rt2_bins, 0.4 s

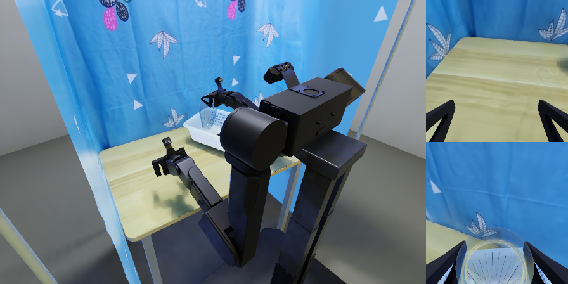R 618 -156 235, 96 23 -18, 23 -97 -2, 69. L 439 221 121, 92 -3 -38, -2 -100 2, 99. Camera -283 568 739, 63 -53 -56, -65 -76 0

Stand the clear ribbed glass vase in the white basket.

0 129 127 119 128 128 128 183 128 128 128 128 128 128 2
